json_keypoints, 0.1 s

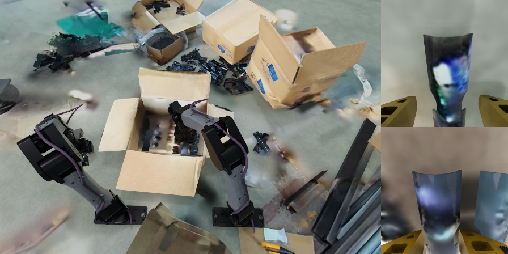R 323 -16 19, 0 0 -100, -10 -99 0, 31. L 253 458 12, -1 0 -100, 36 -93 0, 57. Camera -90 -34 869, 51 0 -86, 2 -100 1
{"right": {"points": [322.7, -15.2, 138.8, 325.6, 10.0, 18.7, 320.4, -41.1, 18.8]}, "left": {"points": [254.8, 458.2, 132.4, 267.0, 422.1, 12.2, 239.6, 494.1, 12.5]}}

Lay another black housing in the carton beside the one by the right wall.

{"right": {"points": [322.1, -15.5, 138.6, 323.0, 3.7, 18.4, 319.0, -36.4, 18.7]}, "left": {"points": [254.9, 458.3, 132.4, 267.2, 421.7, 12.3, 239.4, 494.5, 12.5]}}
